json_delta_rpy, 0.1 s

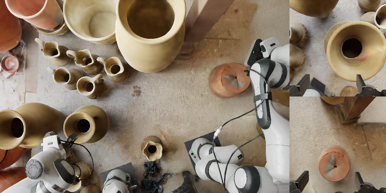R 426 -616 564, 12 5 -99, 75 -66 6, 89. L 347 380 525, 5 -4 -100, 61 -79 6, 90. Camera 410 -59 1612, 4 0 -100, -35 -94 -1

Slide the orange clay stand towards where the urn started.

{"right": {"position": {"x": -0.3, "y": -10.2, "z": -6.2}, "rotation": {"roll": 0.4, "pitch": 0.3, "yaw": 1.6}, "grip": 1.00}, "left": {"position": {"x": -3.2, "y": -0.6, "z": 4.1}}}
